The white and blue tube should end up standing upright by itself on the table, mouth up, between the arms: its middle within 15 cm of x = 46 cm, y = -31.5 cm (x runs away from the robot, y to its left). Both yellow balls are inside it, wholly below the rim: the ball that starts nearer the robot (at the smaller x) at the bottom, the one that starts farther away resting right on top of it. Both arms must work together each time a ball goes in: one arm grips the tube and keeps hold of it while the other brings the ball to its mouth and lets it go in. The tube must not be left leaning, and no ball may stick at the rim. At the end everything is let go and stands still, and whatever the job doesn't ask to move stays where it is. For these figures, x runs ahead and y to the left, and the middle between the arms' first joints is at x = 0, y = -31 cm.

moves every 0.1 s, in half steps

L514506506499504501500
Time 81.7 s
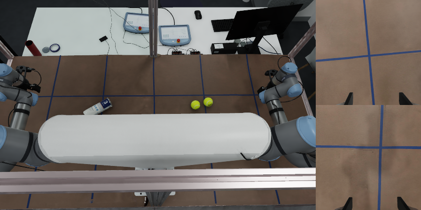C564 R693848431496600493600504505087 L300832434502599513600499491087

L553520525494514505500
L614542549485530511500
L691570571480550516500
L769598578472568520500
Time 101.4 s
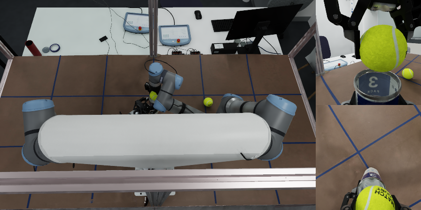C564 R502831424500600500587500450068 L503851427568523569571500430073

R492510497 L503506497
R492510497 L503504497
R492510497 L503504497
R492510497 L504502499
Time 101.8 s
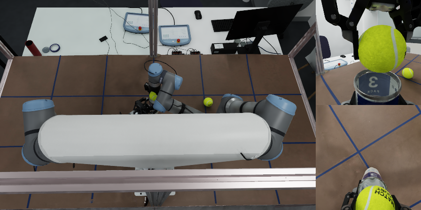C564 R502832424500600500587500450068 L503852427568523569571500430073

R494510497 L504502499
R494510497 L504500499
R494512497 L504500499
R497510497 L503500497
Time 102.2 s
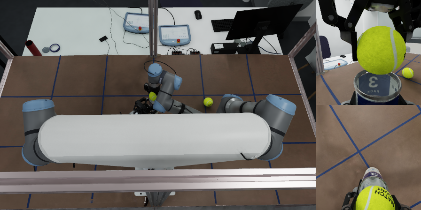C564 R501833424500600500587500450068 L503852427568523569571500430073

R497510497 L503498497
R499512499 L503498497
R499512499
R499512499
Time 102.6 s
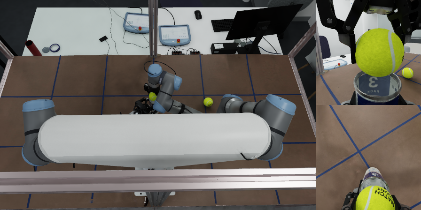C564 R501834424500600500587500450068 L504852427568523569571500430073

R499512499
R497510497
R499508496
R499506496
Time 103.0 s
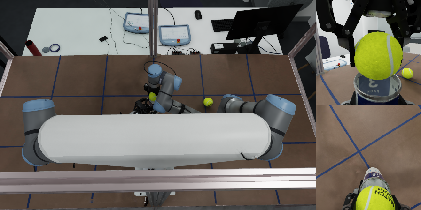C564 R501835424500600500587500450068 L504852427568523569571500430073

R500506497
R499504499
R499504499
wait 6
R503510503
R507520504
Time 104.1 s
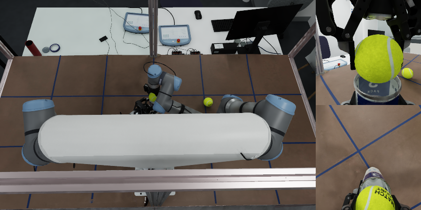C564 R501836424500600500587500450068 L504852427568523569571500430073

R508528506
R508526506
R506518503
R504512502
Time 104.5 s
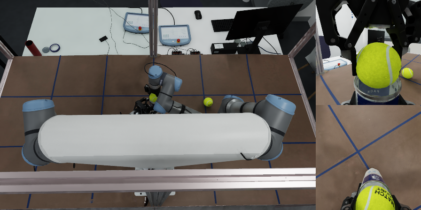C564 R502839425500600500587500450068 L504852427568523569571500430073

R501506501
hold
R500502500500500500520
R500502500500500500520
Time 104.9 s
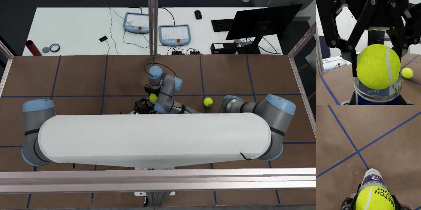C564 R502839425500600500587500450068 L504852427568523569571500430073

R500500500500500500520
R500500500500500500520
R500486500500500500520
R500474500
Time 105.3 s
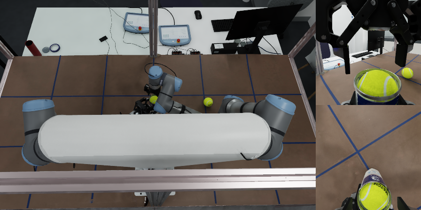C564 R502839425500600500587500450087 L504852427568523569571500430073

R500464500
R499452501
R499446501
R499444501
